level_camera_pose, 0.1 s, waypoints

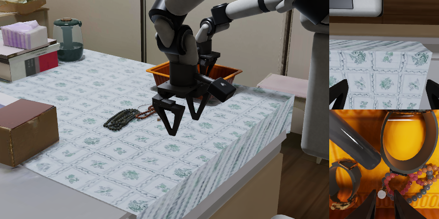R 132 582 1663, 1 100 0, -78 1 62, 20. L 41 440 972, 3 100 0, -56 1 -83, 89. Camera 616, 0 39 92, 100 0 0
R533646666501600500422501562020 L510610493503600500444501417089

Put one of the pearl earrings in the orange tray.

R533647665501600500421501561021
